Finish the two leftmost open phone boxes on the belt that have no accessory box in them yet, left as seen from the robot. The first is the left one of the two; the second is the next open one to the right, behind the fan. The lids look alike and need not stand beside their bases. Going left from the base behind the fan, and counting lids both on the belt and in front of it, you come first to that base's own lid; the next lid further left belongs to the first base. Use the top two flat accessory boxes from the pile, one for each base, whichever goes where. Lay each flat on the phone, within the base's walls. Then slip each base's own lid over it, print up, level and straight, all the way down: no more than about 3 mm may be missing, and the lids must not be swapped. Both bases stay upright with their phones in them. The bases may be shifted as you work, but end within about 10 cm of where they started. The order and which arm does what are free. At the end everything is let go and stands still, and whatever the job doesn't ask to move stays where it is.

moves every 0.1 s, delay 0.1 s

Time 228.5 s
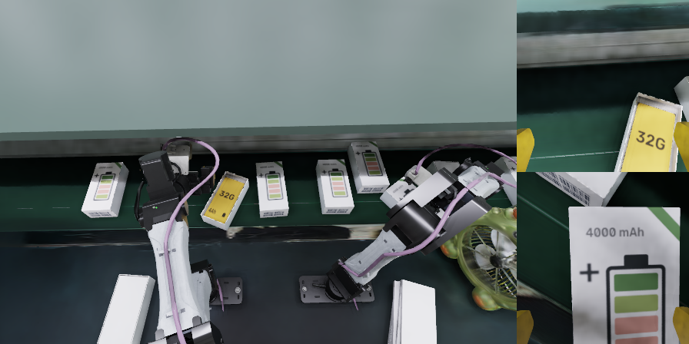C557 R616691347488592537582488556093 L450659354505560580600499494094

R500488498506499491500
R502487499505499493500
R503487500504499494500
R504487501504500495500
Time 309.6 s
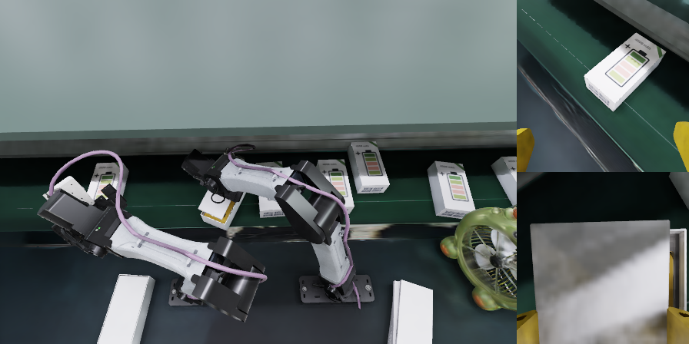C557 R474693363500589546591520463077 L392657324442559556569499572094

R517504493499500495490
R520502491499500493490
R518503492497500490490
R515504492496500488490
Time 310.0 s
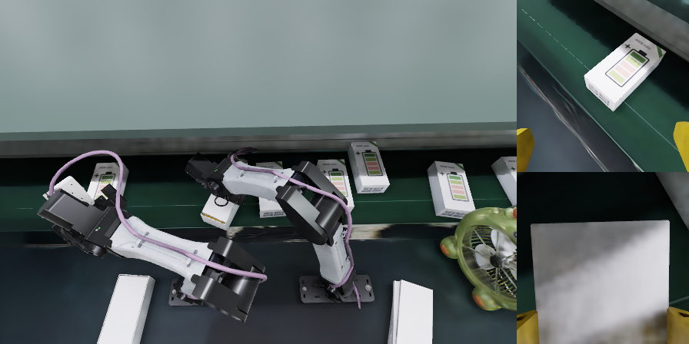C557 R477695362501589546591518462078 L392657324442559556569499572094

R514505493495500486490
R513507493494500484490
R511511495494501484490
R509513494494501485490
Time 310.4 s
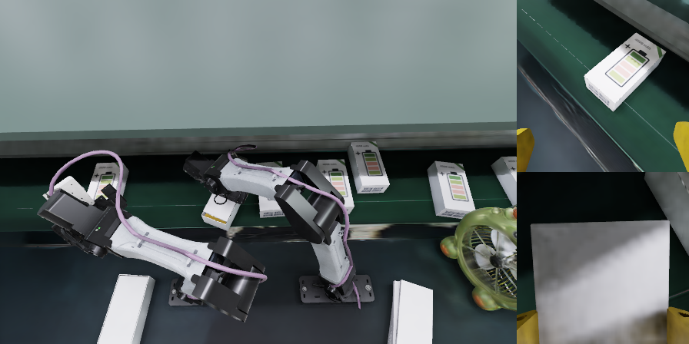C557 R478693361507590543591512461078 L392657324442559556569499572094

R506512491495500487490
R504510489495500490490
R503509488495499491490
R501508489496499493490
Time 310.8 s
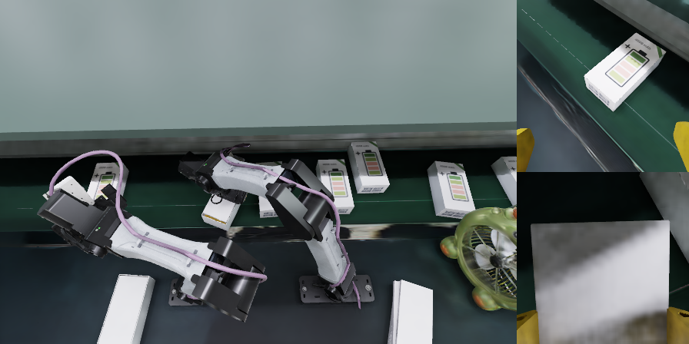C557 R477694361513590540592504460077 L392657324442559556569499572094

R500509490496499494490
R498509490497499495490
R498509491496499495490
R498509491497499496490
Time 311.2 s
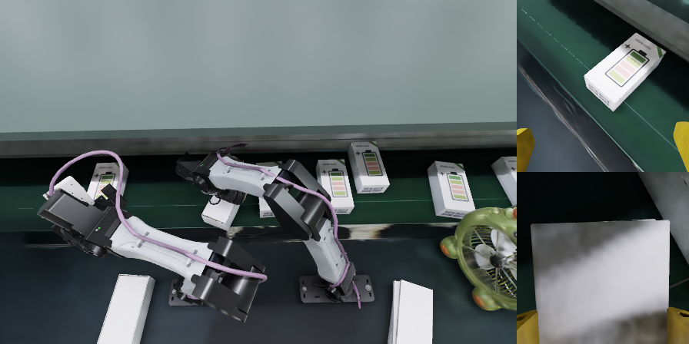C557 R477694360516590540592502460077 L392657324442559556569499572094

R499509491496499496490
R499509491496499497490
R499509491496499497490
R499509491496499497490
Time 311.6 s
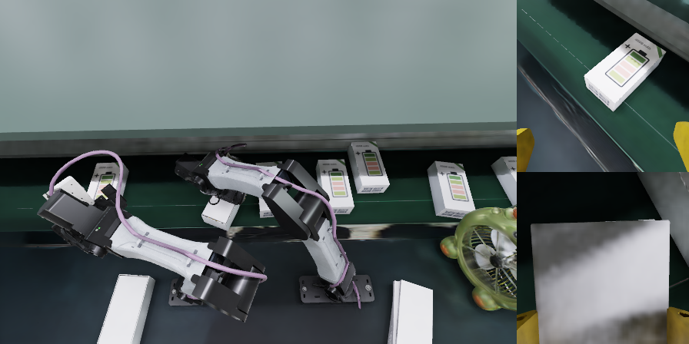C557 R477694360517590540592501460077 L392657324442559556569499572094

R499508491497499498490
R499508491497499498490
R499508492496499499490
R500508492496499499490
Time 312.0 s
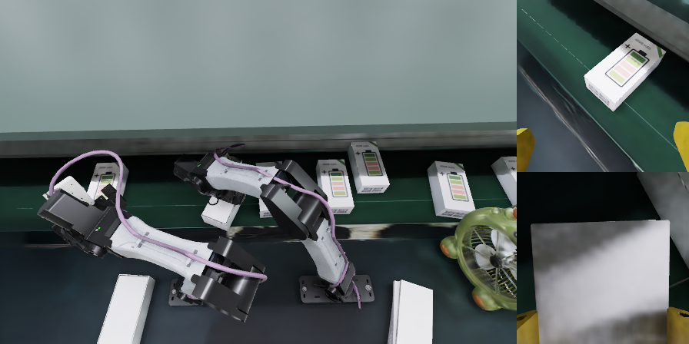C557 R476694360518590540592499460077 L392657324442559556569499572094

R500507493496499499490
R500506493496499499490
R500506493496499499490
R500505494497499500490
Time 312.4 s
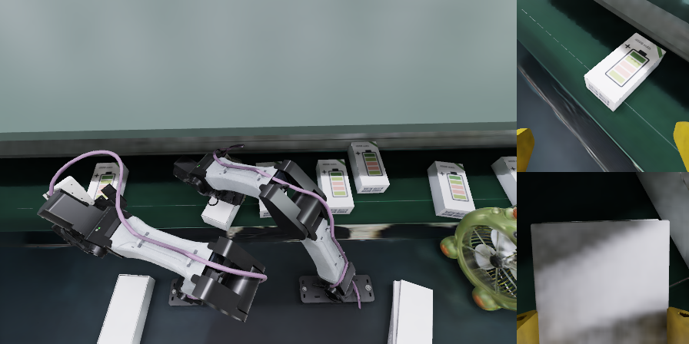C557 R476695360519590540592499460077 L392657324442559556569499572094

R500504494
R500503495
R501503496
R501503496
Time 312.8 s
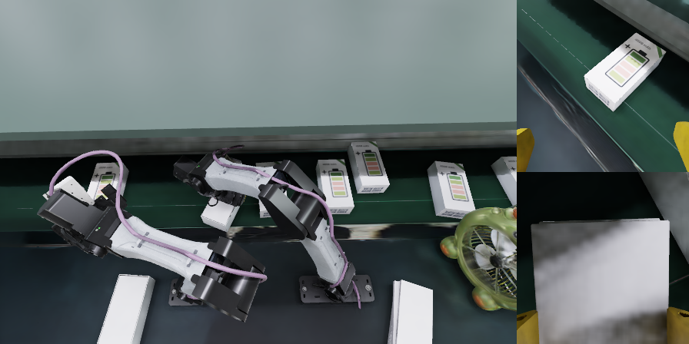C557 R476695359519590539592498460078 L392657324442559556569499572094

R501502497
R501501498
R502499501
R502499501
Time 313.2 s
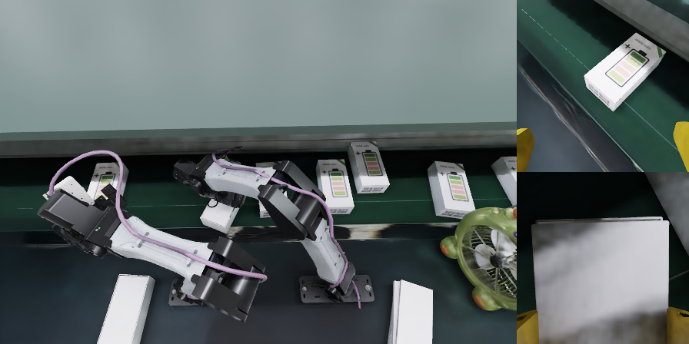C557 R476696358518591537592498460078 L392657324442559556569499572094

R502499501
R502499501
R502499501
R502499501
R502499501
R502499501
R502499501
R502498501500500499518
R502499501500500499518
R502499501500500499516
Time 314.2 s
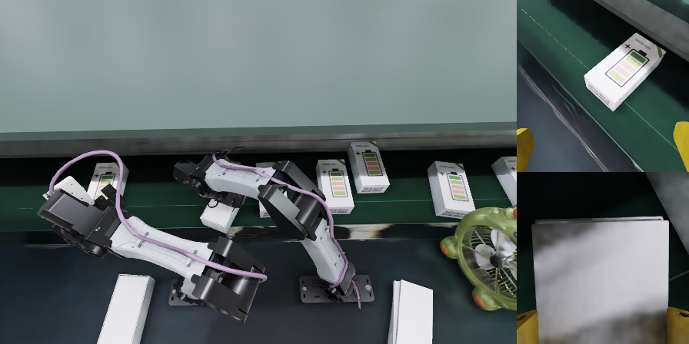C557 R476696358518591538592498460078 L392657324442559556569499572094

R499499503
R498499503
R498499503
R498499503
R498499503
R498499503
R498499503
R498499503
R498499503
R498499503
R498499503
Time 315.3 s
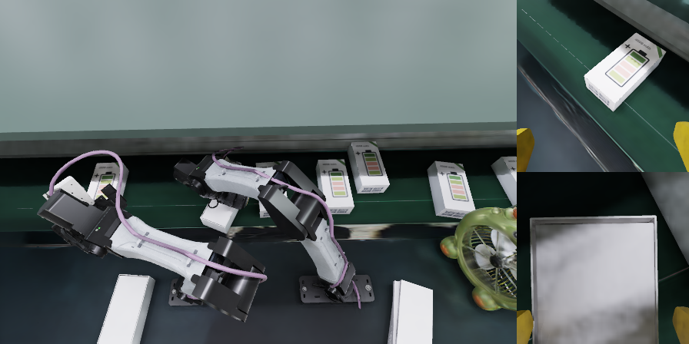C557 R477696357519591537592497461093 L392657324442559556569499572094

R499499503
R499499503
R499499503
R509480505501497499500
R519461508500494497500
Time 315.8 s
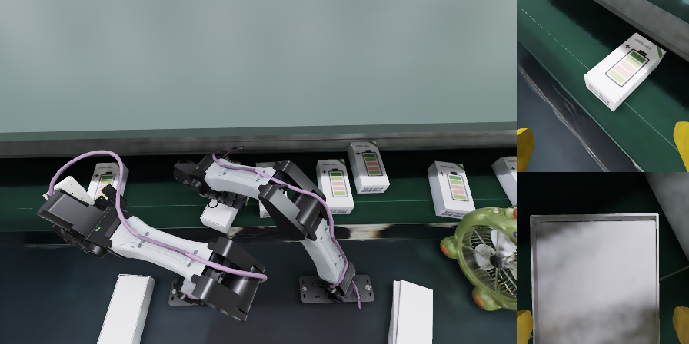C557 R476696357518591536592497461093 L392657324442559556569499572094

R532458511500492496500
R545458514501493496500
R551464515502493497500
R541477507502494497500
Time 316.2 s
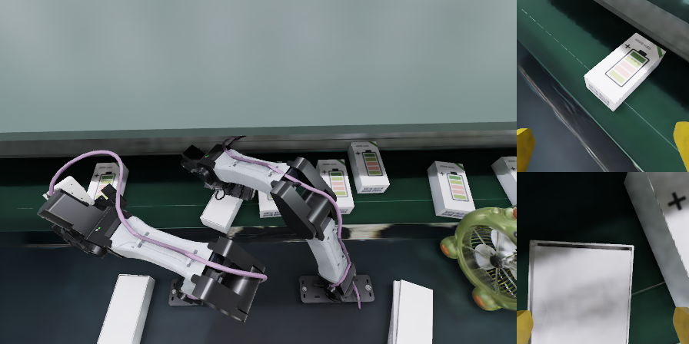C557 R483689361518592534594494468093 L392657324442559556569499572094

R538485506502493497500
R538487508502493497500
R543485511503494498500
R534482512504496500500
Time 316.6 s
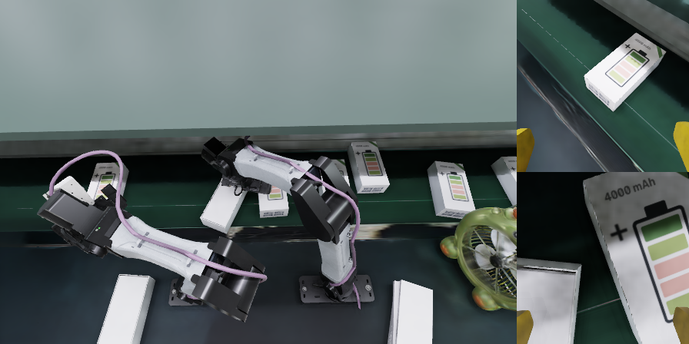C557 R494688362520592532596488474093 L392657324442559556569499572094

R534482513505496501500
R535484512505495500500
R542486512504495500500
R534486511505496500500
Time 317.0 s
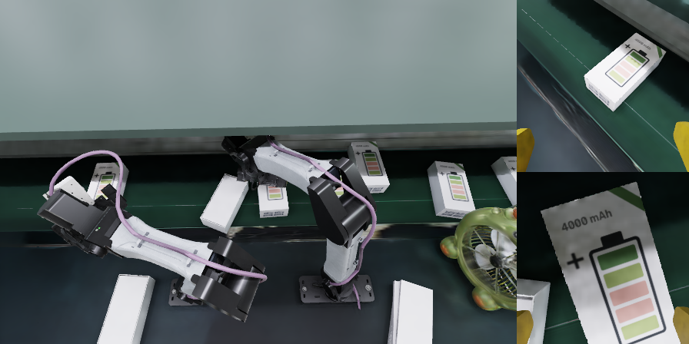C557 R507686366520593532597487477093 L392657324442559556569499572094

R533486512505496500500
R535486512505495500500
R541487512505494499500
R534486510505496499500
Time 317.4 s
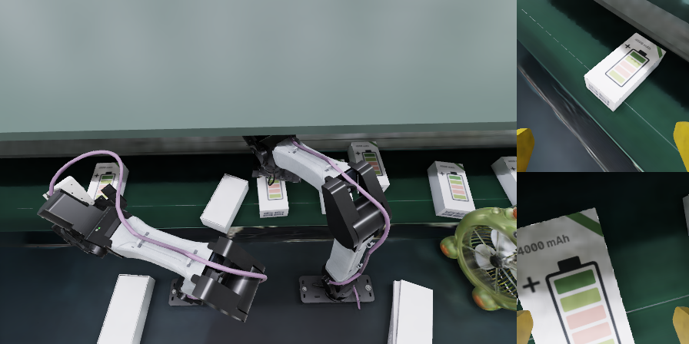C557 R516686369519593532597487480093 L392657324442559556569499572094

R532486510506495499500
R533487511505494499500
R541488512505494499500
R534487510505497499500
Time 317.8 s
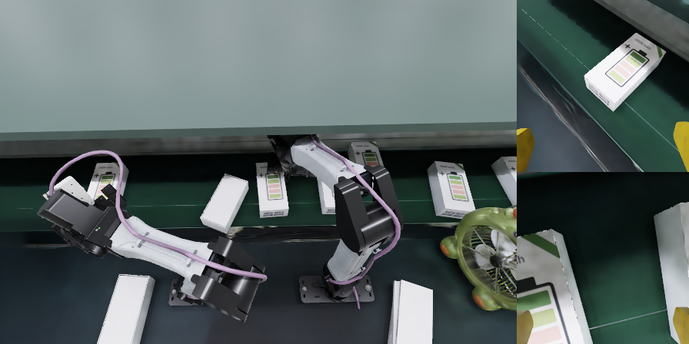C557 R530685373519593532598486484093 L392657324442559556569499572094

R532488510506495499500
R532489510506494499500
R539489512505494498500
R533488510506496498500
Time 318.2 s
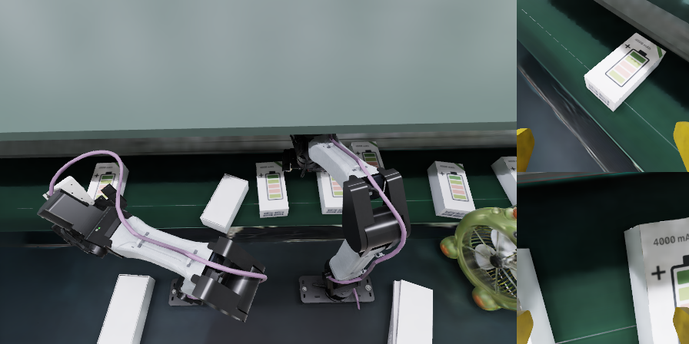C557 R541685376518593533598485487093 L392657324442559556569499572094

R531488511506495498500
R533488512506494498500
R539489513506494497500
R533489511506496497500
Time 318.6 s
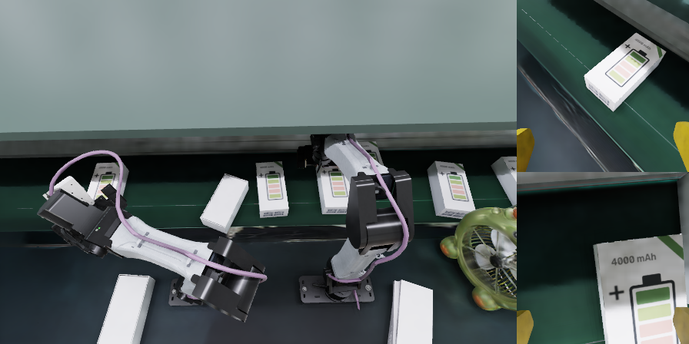C557 R552684379518592533598484490093 L392657324442559556569499572094

R531491512505494497500
R533493514505493497500
R539494516505493496500
R533493515505496496500
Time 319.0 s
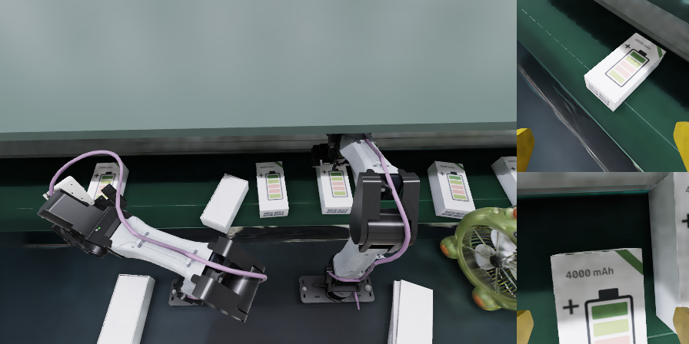C557 R562684380518592534598483494093 L392657324442559556569499572094

R531491519506494496500
R531490522508492496500
R533490524508492496500
R531491521508493495500
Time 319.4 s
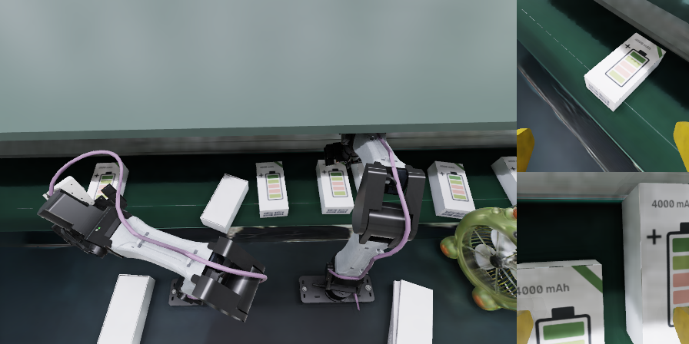C557 R572686383518592535598481498093 L392657324442559556569499572094

R524494516507495496500
R518496512506497497500
R516497509505499498500
R515498507504500498500
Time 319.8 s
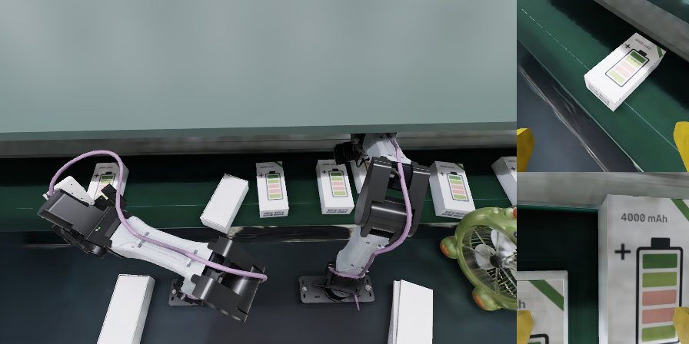C557 R581687386519591538598479503093 L392657324442559556569499572094

R513497506504501498500
R512496506504501498500
R511496506504501499500
R512497505504502499500
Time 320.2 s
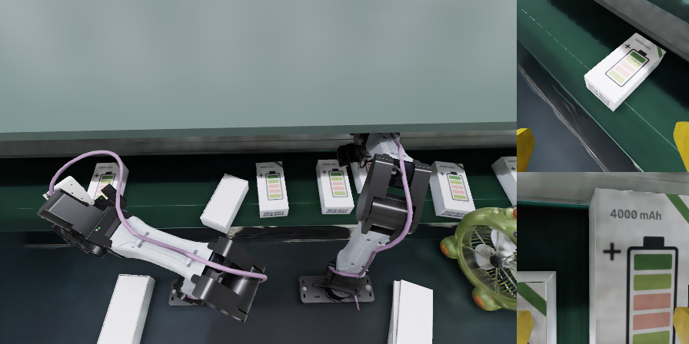C557 R584689386519591537598479503093 L392657324442559556569499572094

R512497505504502498500
R509494506505502498500
R506493506505501498500
R505493505504501498500
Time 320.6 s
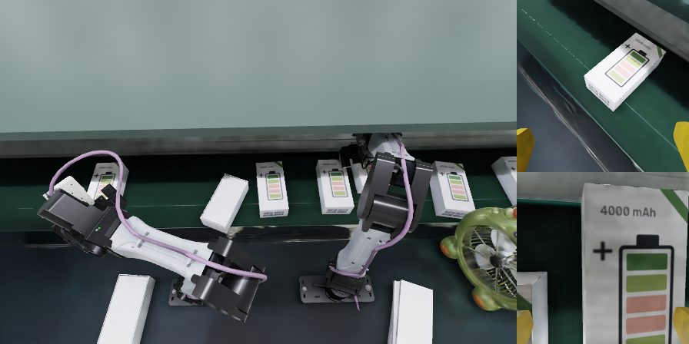C557 R586691386519591537598479503093 L392657324442559556569499572094

R505493504504501499500
R505493504504502499500
R505493504504502499500
R504494503504502499500
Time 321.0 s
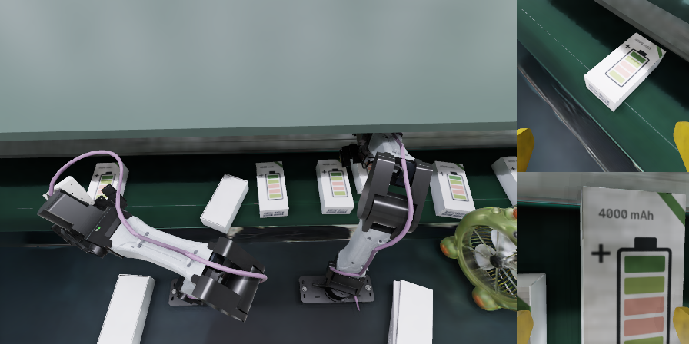C557 R587690387519591537598478503093 L392657324442559556569499572094

R502495502503501499500
R502495501
R501496499
R500497498
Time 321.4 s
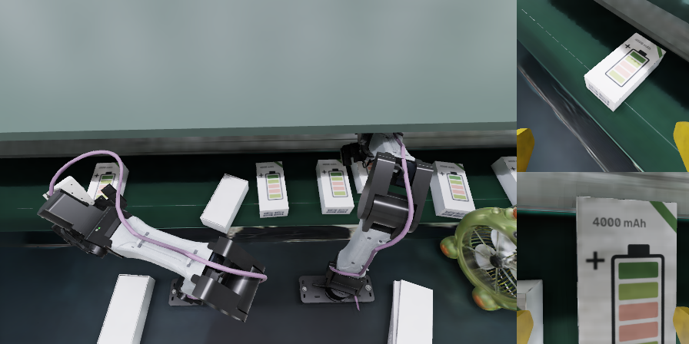C557 R587690388520590539597478502093 L392657324442559556569499572094

R500497498
R499497498
R500498498
R500499499
hold
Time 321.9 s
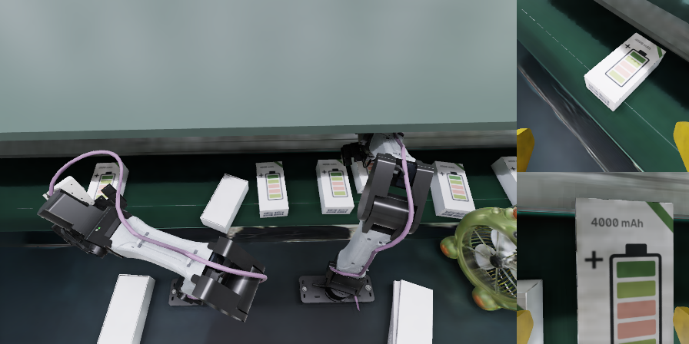C557 R587689388520589540597477501093 L392657324442559556569499572094

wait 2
R506505501500500498500
R512510503501500497500
R514514503
R514517503
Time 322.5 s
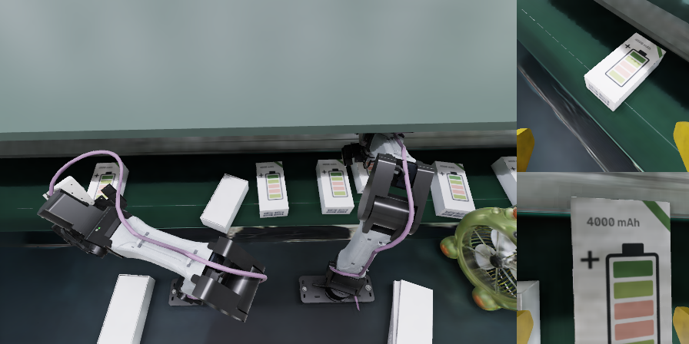C557 R589689388521589541597477500093 L392657324442559556569499572094

R511519503498498498500
R509521502497498499500
R507521500496497501500
R507519499496497503500
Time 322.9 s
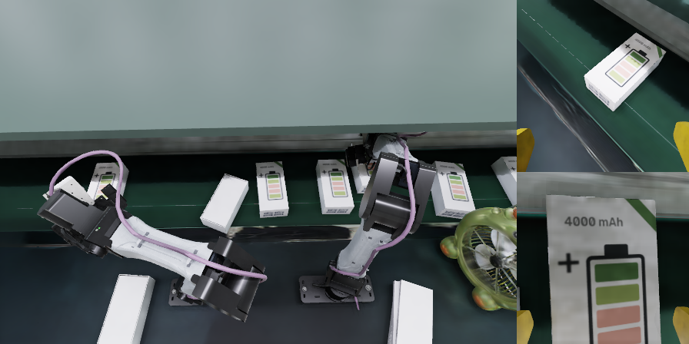C557 R593691388523588542597475499093 L392657324442559556569499572094

R507518499496497507500
R504517501496497510500
R502515503497497512500
R502511505498497512500
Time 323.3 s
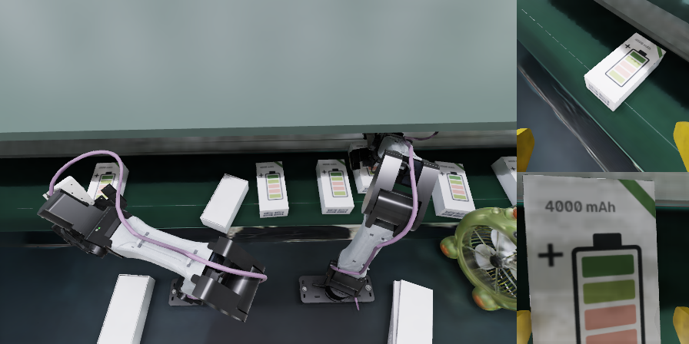C557 R596695386519590540598480498093 L392657324442559556569499572094

R502511505498497512500
R501513504498496512500
R499512503498496509500
R498513502498497508500
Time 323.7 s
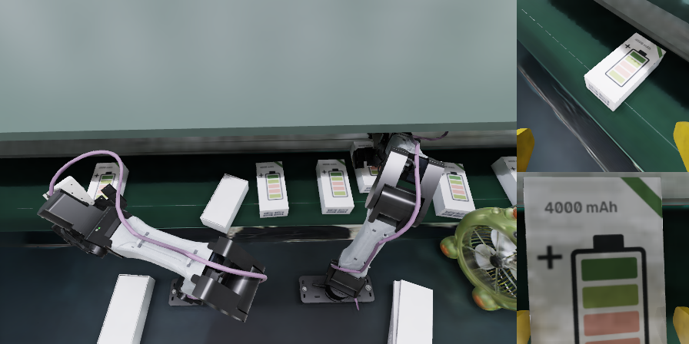C557 R598696387510591541599490498093 L392657324442559556569499572094

R499514502497497507500
R500515503497497507500
R500513503497497506500
R499510502498497504500
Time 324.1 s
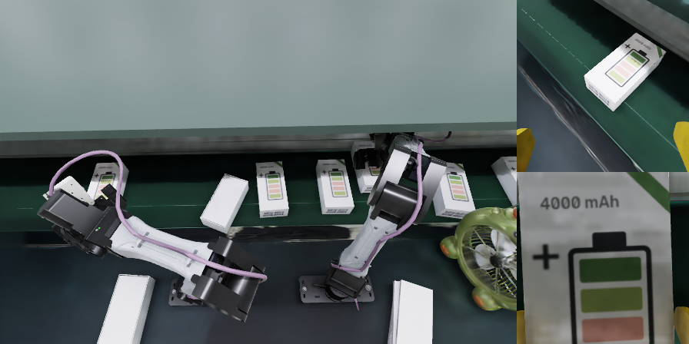C557 R598698387506591541600495498093 L392657324442559556569499572094

R498508502498497503500
R498508502498498502500
R498508502498498502460
R498508502498498503460
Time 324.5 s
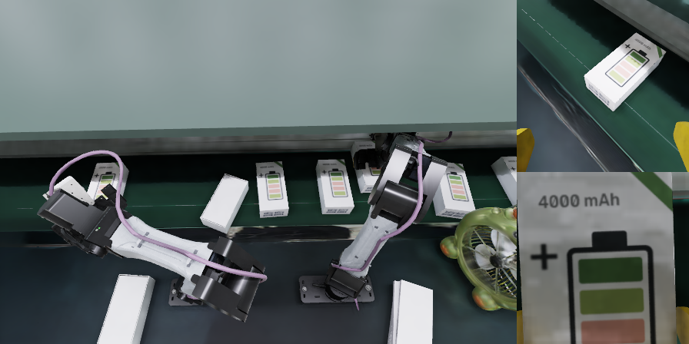C557 R599699387504591541600496499092 L392657324442559556569499572094

R498507502498498502460
R498508502498498502460
R498508502499499501460
R499508501
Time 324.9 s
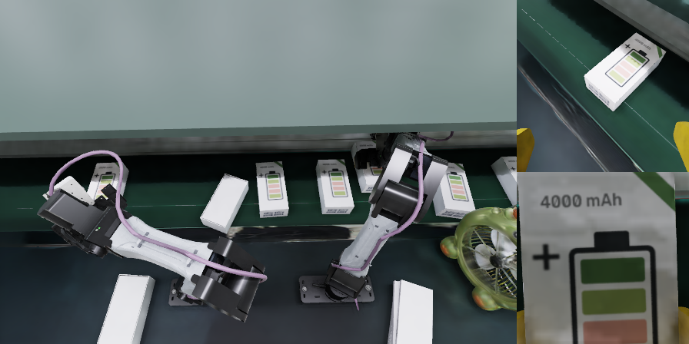C557 R599698387502592540600498500090 L392657324442559556569499572094

R499508501
R499508501
R499508501
R500508501
R500508501
R499508501
R500508501
R499508501
R499508501
R500508501
R500508501
R499508501
R497492496498499502490
R494476490497499503490
R489459483500499505490
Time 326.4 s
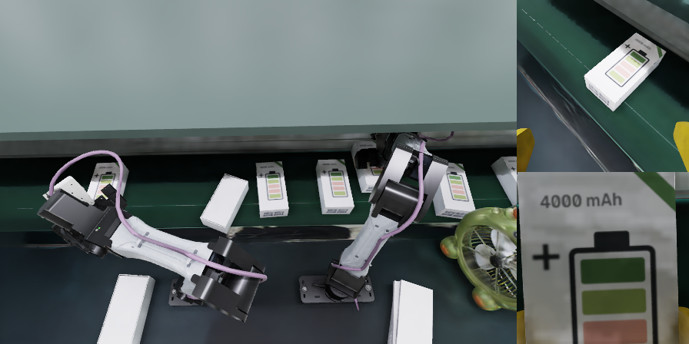C557 R599698387502592539600498500090 L392657324442559556569499572094

R485445476504499507490
R482434467509501506490
R481429461513503505490
R470446460510503504490
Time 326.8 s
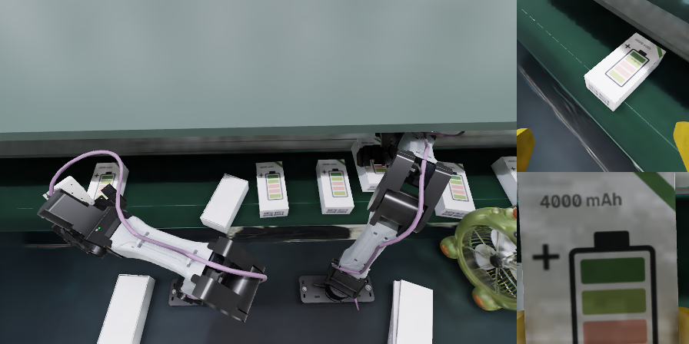C557 R596686382497591542600504500090 L392657324442559556569499572094

R461465464507501504490
R457479468504501504490
R454485472503502503490
R453484474504504502490
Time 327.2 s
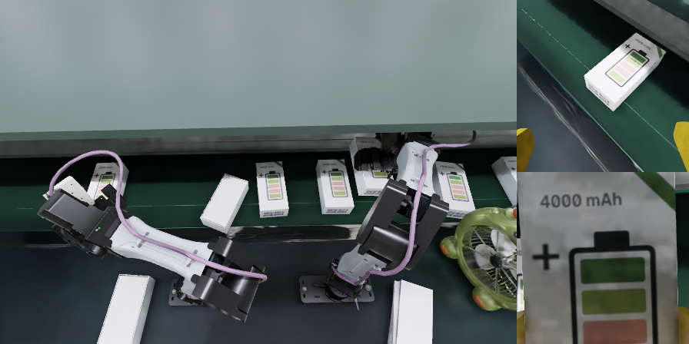C557 R589676372496588548600505499090 L392657324442559556569499572094

R456484475504506501490
R460487476504508499490
R463490477503510498490
R464493477503511498490
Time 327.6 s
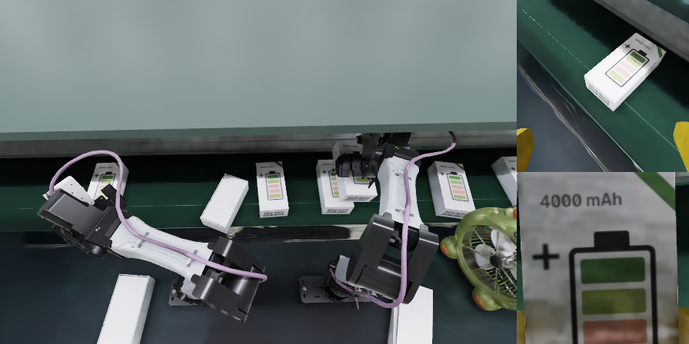C557 R571673365494586550600507499090 L392657324442559556569499572094

R466493478503512497490
R467494478503513497490
R469495479502514497490
R470496478502515497490
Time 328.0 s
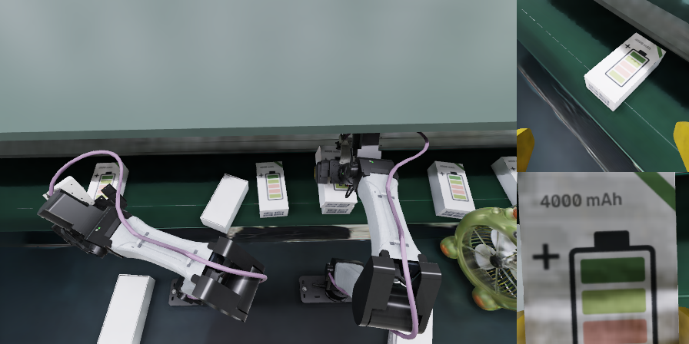C557 R558672360497586551600505497090 L392657324442559556569499572094

R472497477502516497490
R474497477503516496490
R476497477503517496490
R477497478503518496490
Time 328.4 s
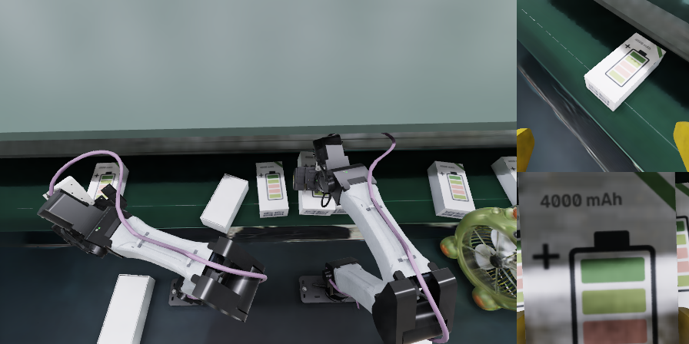C557 R541672354501587550600503493090 L392657324442559556569499572094

R478496479504518497490
R478496483504518497490
R477492486505518497490
R476488489506518498490
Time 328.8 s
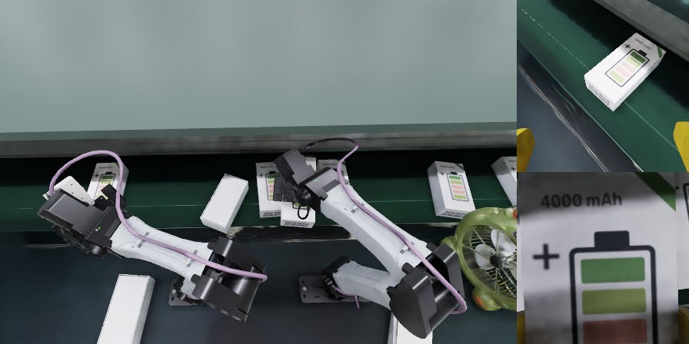C557 R529675347507588547599499488090 L392657324442559556569499572094

R475488490506518499490
R476490490505517499490
R476492491505516499490
R475495491503516500490
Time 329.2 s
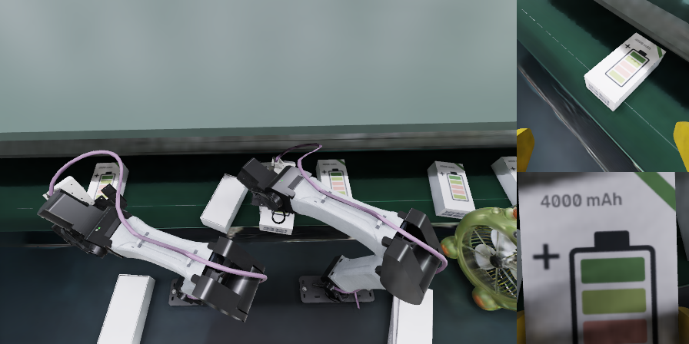C557 R514676342513589544598496479090 L392657324442559556569499572094

R474496492501517502490
R473498492499517503490
R471498496499514503490
R473499497499510502490
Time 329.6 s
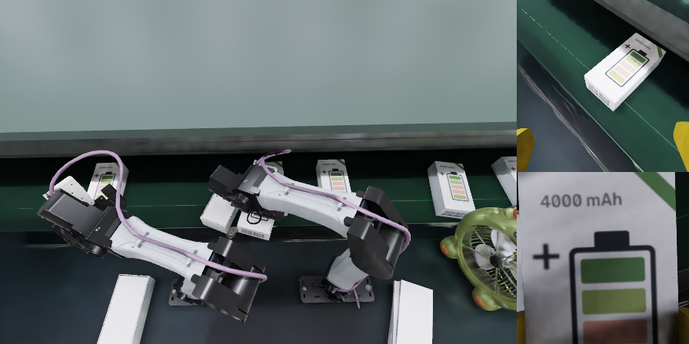C557 R501678340517590540595497468090 L392657324442559556569499572094

R478499499500507502490
R485497499501506501490
R490495502501505500490
R493494504502504500490
